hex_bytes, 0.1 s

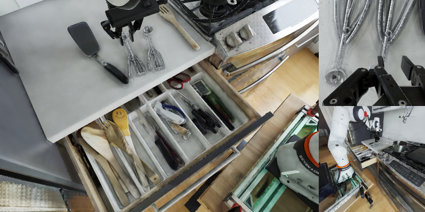R -113 521 521, -1 100 -1, -88 -2 -47, 34. Camera 591, 0 89 45, 100 0 0

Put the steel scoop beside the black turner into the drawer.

8048057FD8008008009B6
